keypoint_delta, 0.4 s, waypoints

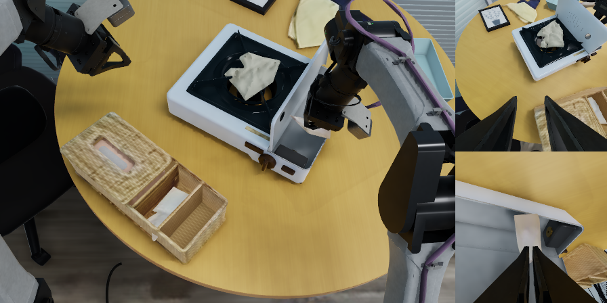R 204 646 432, -18 98 4, -27 -1 -96, 4. L -162 527 489, 55 75 37, 56 -1 -83, 40. Camera 749, 5 87 49, 100 -6 0

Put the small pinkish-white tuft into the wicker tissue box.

R503473490490499495495499503 L500500500503500496498500504
